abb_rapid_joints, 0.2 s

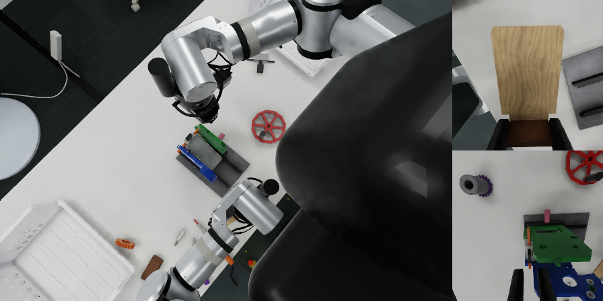R joints -85 -37 63 -85 -71 86 66, 391 -48 238, 1 0 -100, -100 -2 -1, 17. L joints -44 31 -77 -116 26 90 -74, 120 49 87, -1 0 -100, 95 -33 -1, 44. Camera 170 86 932, 13 -14 -98, -75 -66 0
T_ROB_R: MoveAbsJ [-85.4,-37.3,63.2,-84.5,-71.3,86.4,65.7], vmax, fine, tool0;
T_ROB_R: g_MoveTo 16.9;
T_ROB_L: MoveAbsJ [-44.1,30.9,-77.2,-116.1,26.0,90.2,-74.0], vmax, fine, tool0;
T_ROB_L: g_MoveTo 43.6;

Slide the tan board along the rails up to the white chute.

T_ROB_R: g_MoveTo 16.4;
T_ROB_L: MoveAbsJ [-44.3,28.8,-80.5,-114.1,25.0,88.5,-62.5], vmax, fine, tool0;
T_ROB_L: g_MoveTo 0.0;
